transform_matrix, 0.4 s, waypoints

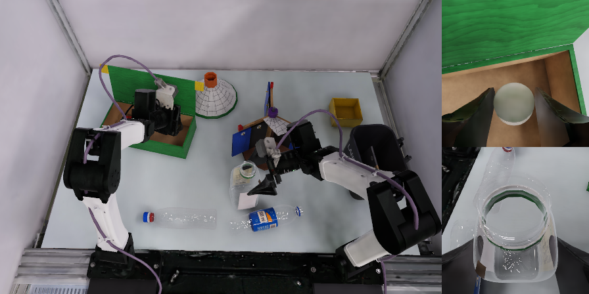R 220 -35 136, -19 94 -28, 98 20 0, 77. L 463 205 56, 67 -39 -62, -41 -90 13, 41. Camera -180 27 983, 51 2 -86, 2 -100 -1
right matrix: -0.058 0.980 -0.192 0.220 0.270 0.200 0.942 -0.035 0.961 0.003 -0.276 0.136; gripper: 0.077
left matrix: 0.617 -0.405 0.675 0.463 -0.164 -0.905 -0.394 0.205 0.770 0.132 -0.625 0.056; gripper: 0.041

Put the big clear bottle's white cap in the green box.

right gripper: 0.038
left matrix: 0.631 -0.433 0.644 0.454 -0.166 -0.886 -0.434 0.195 0.758 0.167 -0.631 0.042; gripper: 0.000
